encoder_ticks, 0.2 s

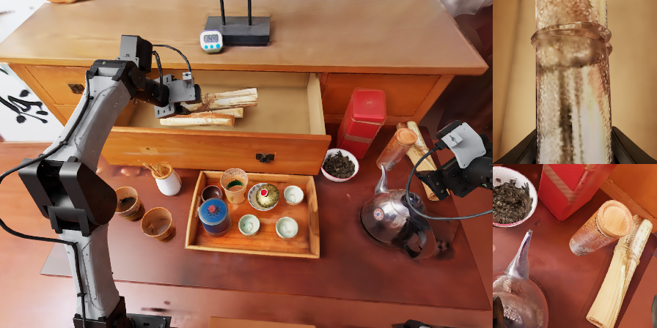R joints -25 81 72 -43 -26 -58, 366 -399 208, 69 17 -70, 53 -77 34, 96. L joints -3 128 131 -59 21 78, 547 222 197, 51 -39 -77, -86 -16 -49, 44. Camera 13 -1 698, 56 6 -83, 6 -100 -3
1764,2969,2868,1561,1748,1388,96,2018,3499,3540,1372,2292,2932,44

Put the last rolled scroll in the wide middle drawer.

1728,3028,2883,1553,1733,1421,97,2042,3580,3670,1341,2325,2965,34
